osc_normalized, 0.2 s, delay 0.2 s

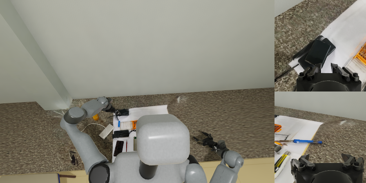R 300 -461 161, 77 28 -58, 36 -93 3, 89. L 599 200 83, 20 -40 -90, -69 -71 16, 28. Camera -130 33 1248, 65 -2 -76, -6 -100 -3

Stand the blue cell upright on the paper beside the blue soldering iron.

[0.000, 0.000, 0.000, 0.000, 0.000, 0.000, -1.00, -0.149, 0.046, -0.013, -0.057, 0.083, 0.274, 0.40]
